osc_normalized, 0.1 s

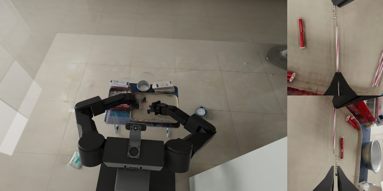R 459 -71 51, 46 64 -61, 68 19 71, 5. L 437 35 53, 9 -33 -94, -97 -25 0, 1. Camera -180 -43 1248, 52 2 -85, 7 -100 1

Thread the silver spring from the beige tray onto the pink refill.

[-0.005, 0.002, -0.002, 0.000, 0.000, 0.000, 1.00, 0.000, 0.000, 0.000, 0.000, 0.000, 0.000, 1.00]
